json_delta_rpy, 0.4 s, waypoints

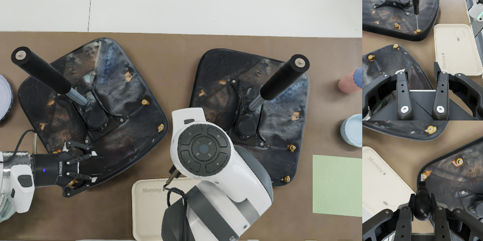R 458 -12 231, -1 2 -100, 80 -59 -2, 26. L 422 224 231, 5 -73 -68, -100 -7 0, 45. Camera 450 15 874, 15 -1 -99, 1 -100 1

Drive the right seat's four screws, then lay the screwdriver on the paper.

{"right": {"position": {"x": -1.0, "y": -2.8, "z": 9.2}, "rotation": {"roll": -0.6, "pitch": -0.5, "yaw": 46.5}, "grip": 0.00}, "left": {"position": {"x": 0.0, "y": -0.1, "z": 0.0}}}
